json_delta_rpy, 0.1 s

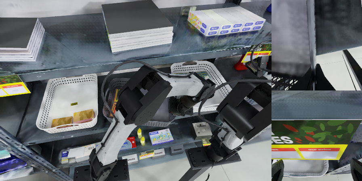R 192 -393 315, 85 0 -53, 0 -100 1, 98. L 198 -115 53, 28 14 -95, -24 -95 -21, 3. Camera -176 124 662, 66 -10 -74, -16 -99 0

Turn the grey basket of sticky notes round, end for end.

{"left": {"position": {"x": 0.4, "y": -0.7, "z": 0.0}, "rotation": {"roll": -0.3, "pitch": -0.1, "yaw": 0.0}, "grip": 0.01}}
